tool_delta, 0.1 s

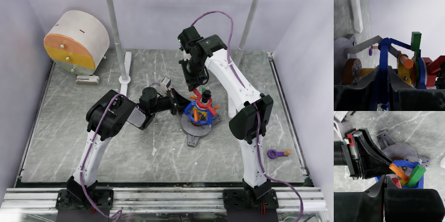R 118 762 559, -11 95 28, 96 3 27, 0. L 135 851 531, 96 1 29, 1 -100 0, 12. Camera 954, 3 86 51, 100 -4 0

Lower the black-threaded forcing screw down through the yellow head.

R492526502497492498500 L502498498500499499488
